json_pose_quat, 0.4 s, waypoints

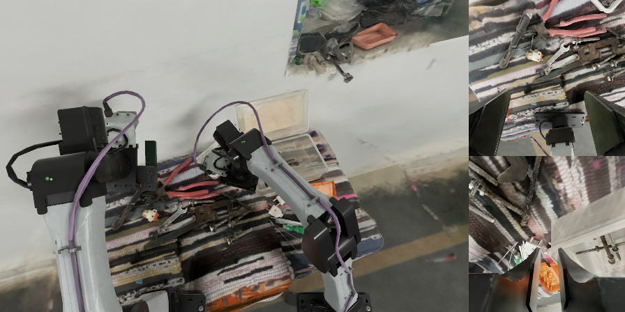R 329 4 108, 2 12 -99, 98 -22 -1, 20. L 275 273 308, 48 1 -87, -2 -100 -2, 87. Camera 50 38 875, 44 1 -90, 0 -100 -1
{"right": {"position": [0.329, 0.004, 0.108], "rotation": [0.040, -0.779, -0.624, -0.045], "gripper": 0.020}, "left": {"position": [0.275, 0.273, 0.308], "rotation": [0.006, -0.968, 0.011, -0.250], "gripper": 0.087}}

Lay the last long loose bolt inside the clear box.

{"right": {"position": [0.306, 0.035, 0.091], "rotation": [0.006, -0.862, -0.500, -0.085]}, "left": {"position": [0.275, 0.272, 0.308]}}
